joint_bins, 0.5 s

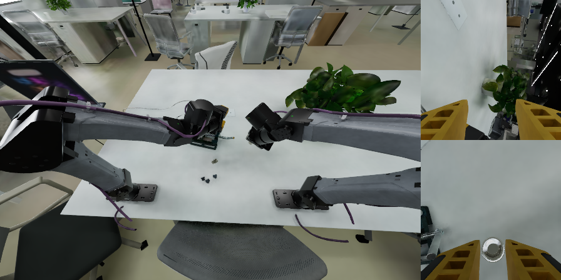R joints 46 77 48 -40 17 74, 231 -177 96, 45 4 -89, -45 -85 -26, 21. L joints -59 94 53 20 -19 -101, 291 -35 185, 73 -59 -34, 31 -16 94, 44. Camera -79 2 554, 55 4 -83, 4 -100 -2

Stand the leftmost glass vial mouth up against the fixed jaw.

89 147 157 119 58 135 45 128 135 133 130 128 128 119
